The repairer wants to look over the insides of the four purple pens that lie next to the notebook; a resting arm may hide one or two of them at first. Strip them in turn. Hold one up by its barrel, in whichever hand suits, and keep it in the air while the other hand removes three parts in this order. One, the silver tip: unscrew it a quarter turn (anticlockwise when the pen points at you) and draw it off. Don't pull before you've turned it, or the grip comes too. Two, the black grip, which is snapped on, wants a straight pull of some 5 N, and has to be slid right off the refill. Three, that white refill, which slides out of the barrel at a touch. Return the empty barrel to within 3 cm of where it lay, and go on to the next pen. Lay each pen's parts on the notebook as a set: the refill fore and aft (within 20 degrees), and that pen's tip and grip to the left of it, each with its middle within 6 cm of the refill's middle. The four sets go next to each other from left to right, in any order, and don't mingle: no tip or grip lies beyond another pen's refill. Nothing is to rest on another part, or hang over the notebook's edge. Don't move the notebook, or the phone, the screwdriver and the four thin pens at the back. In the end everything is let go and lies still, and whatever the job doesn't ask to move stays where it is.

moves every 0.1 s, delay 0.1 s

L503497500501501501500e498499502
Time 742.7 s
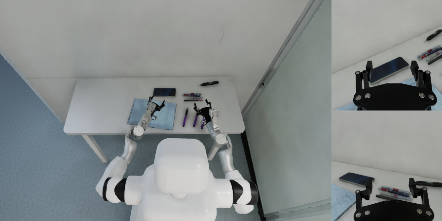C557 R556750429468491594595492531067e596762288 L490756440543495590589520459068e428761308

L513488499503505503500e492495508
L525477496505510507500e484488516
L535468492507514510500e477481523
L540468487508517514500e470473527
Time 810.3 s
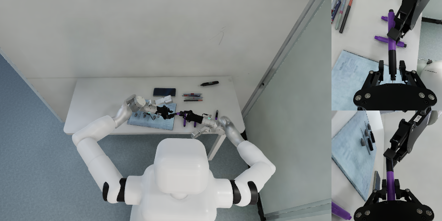C557 R525766417409508540497401514014e618736323 L514767417575564516521500402027e411709346

L504501501500500500473
L501500501500500500473
L500500501500500500482
L500501500500500500488
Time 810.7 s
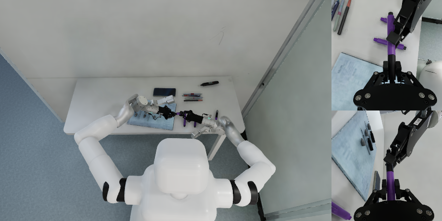C557 R525766417409508540497401514014e618736323 L515767417575564516521500402013e412709347

L497501499500500500488
L494500499500500500488
L483500496
L473501493
R504502503 L462502492
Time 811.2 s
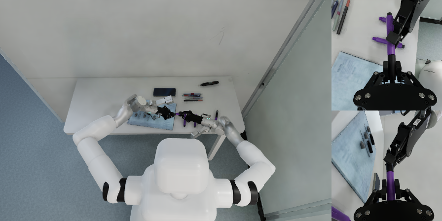C557 R524765416408508539497401514014e618736323 L510767415576564516521500402013e409709344

R504501503 L460501491
L469500493
L478500496
L486500501501495500490
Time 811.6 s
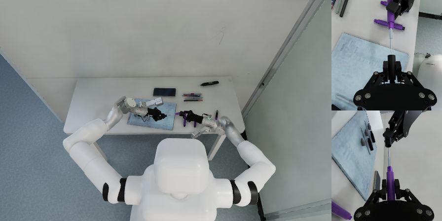C557 R525766417409508540497401514014e618736323 L498767413575564516521499402013e402708338

L489501506501491500490
L486505515500482500490
L482507523500475500490
L482511526499473500490
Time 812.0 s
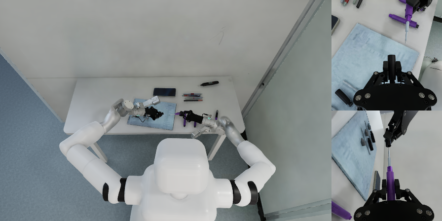C557 R525766417409508540497401514014e618736323 L492769420569564535545501411013e400709335

L485513527499472499490
L489517527500472499490
L492521524500473499490
L495526519499473500490
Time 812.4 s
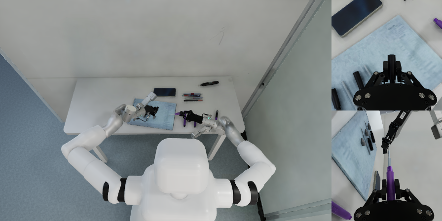C557 R525766417409508540497401514014e618736323 L485775433548563560578501437013e402715335

L497529516499473499490
L501529510500479499490
L502528504499484499490
L502519501499491499490
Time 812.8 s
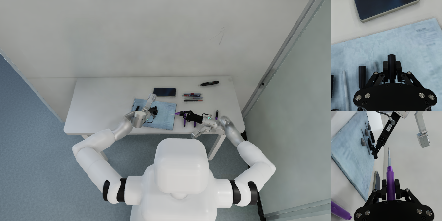C557 R525766417409508540497401514014e618736323 L483786438527564572594500465013e408724337

L502510500
L500503501
hold
hold
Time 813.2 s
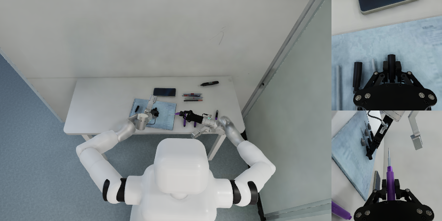C557 R525766417409508540497401514014e618736323 L484789438525564573595500468013e410726338

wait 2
L501496500500501500514
L501492500500501500510
L501480497501508500509
L501470494501514500500
